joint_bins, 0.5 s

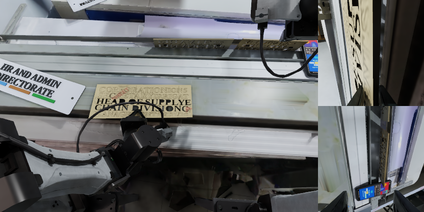R joints -2 97 102 -70 2 -92, 393 -252 243, 43 -6 -90, 90 0 43, 47. L joints -51 90 11 37 -46 57, 260 96 21, 88 4 -47, -47 -2 -88, 15. Camera 48 -1 551, 42 6 -91, 6 -100 -4

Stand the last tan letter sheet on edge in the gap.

128 128 128 128 128 128 123 140 74 150 60 137 140 0
